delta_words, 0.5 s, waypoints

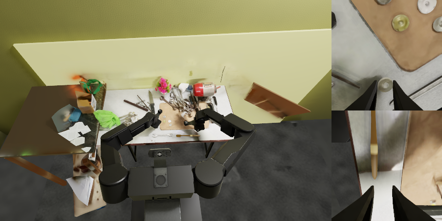R 206 1186 649, 0 100 0, -3 0 100, 25. L -106 1221 702, 12 98 17, 83 -1 -55, 21. Camera 1263, -2 82 57, 100 2 0

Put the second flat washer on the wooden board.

R right 0 open 1 L right 68 up 3 away 33 tipaway 1 close 5
